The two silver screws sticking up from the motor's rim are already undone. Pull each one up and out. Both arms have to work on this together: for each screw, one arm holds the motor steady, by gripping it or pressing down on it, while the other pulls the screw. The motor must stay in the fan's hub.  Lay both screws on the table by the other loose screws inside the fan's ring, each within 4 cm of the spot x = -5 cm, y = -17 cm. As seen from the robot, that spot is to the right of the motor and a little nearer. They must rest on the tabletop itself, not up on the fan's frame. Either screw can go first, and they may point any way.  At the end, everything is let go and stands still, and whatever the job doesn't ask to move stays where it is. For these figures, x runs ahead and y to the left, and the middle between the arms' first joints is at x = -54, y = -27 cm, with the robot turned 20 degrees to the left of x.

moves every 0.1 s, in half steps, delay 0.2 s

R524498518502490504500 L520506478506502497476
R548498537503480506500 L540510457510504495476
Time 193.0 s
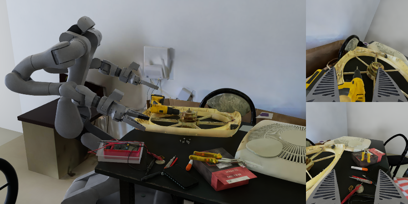C520 R493666625591538487487497401119e336623666 L508664758592538490503468405119e345622759

R548490535502482502500 L536506464508504495491e530546557
R548490533502482502500 L538504464510504495468e537548562
R552494539505478506500 L547506447511506493467
R561488544505476506500 L552508444511506493486
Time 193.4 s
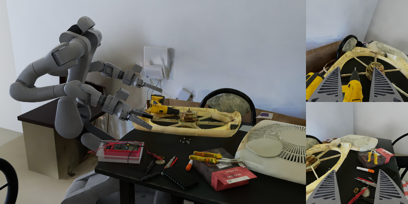C520 R500667631591542497498499400119e344636659 L514666752593536491501473404085e349629764

R543486528502484502500 L535502468508504495500
R543486526502484500500 L535504468508504495468e542540518
R548496535504480504500 L543512455511504495467e556550514
R558494538505476506500 L551512446513504495485
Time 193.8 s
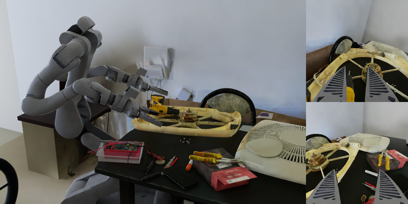C520 R509666638588545511512502401119e360652649 L522667743594533490497479402051e358640769

R541492522502484502500e578530441 L535506468508502495500
R543490522500486502500e576520443 L535506470508504495475
R550498533501480506500 L544510457511504495475
R560492538503476506500 L551512448511504493494
